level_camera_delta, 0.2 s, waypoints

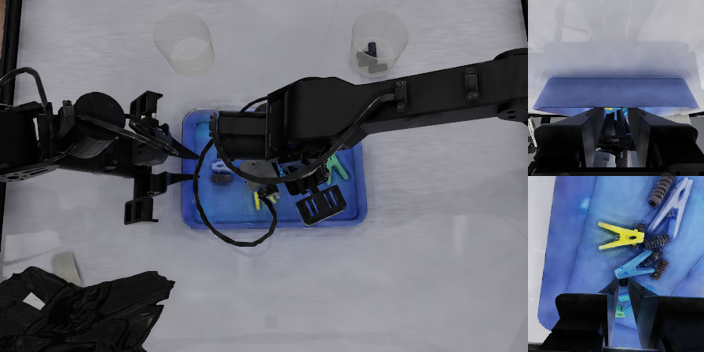R 49 690 158, -1 100 0, -41 -1 91, 12. L -107 667 157, 78 63 1, -1 0 100, 25. Camera 707, 0 98 21, 100 0 0

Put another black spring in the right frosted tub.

R510500485500501500488 L500499500500500500499
